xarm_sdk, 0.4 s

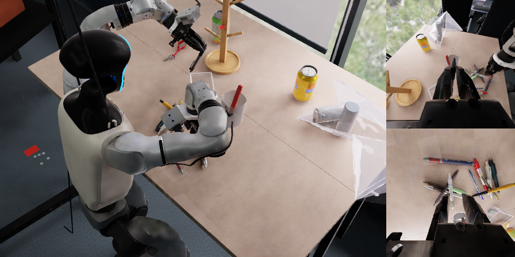R 246 -30 88, -5 11 -99, 12 99 10, 24. L 378 99 243, 38 -77 -51, -89 -45 1, 9. Camera -222 -687 1069, 37 52 -77, 81 -58 0
right.set_servo_cartesian([246.3, -29.8, 87.8, 174.2, -3.8, 173.2])
right.set_gripper_position(253)
left.set_servo_cartesian([378.0, 99.5, 243.1, 178.7, -59.2, -62.0])
left.set_gripper_position(90)

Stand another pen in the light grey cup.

right.set_servo_cartesian([239.0, -32.0, 73.8, 179.4, -0.3, 178.2])
right.set_gripper_position(262)
left.set_servo_cartesian([377.8, 99.3, 243.0, 178.9, -59.2, -62.3])
left.set_gripper_position(0)
